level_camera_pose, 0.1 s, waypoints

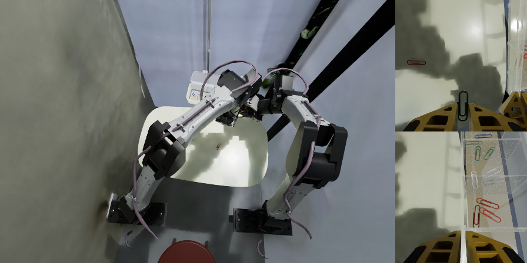R 184 732 401, -69 67 28, 22 -17 96, 2. L 115 680 333, 4 99 13, 37 -13 92, 7. Camera 817, 1 92 38, 100 -1 0
R546683350431567528522483596002 L529670333504599513537487592007

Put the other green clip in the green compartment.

R541681343432568528521482596000 L519664341507598519532480593004
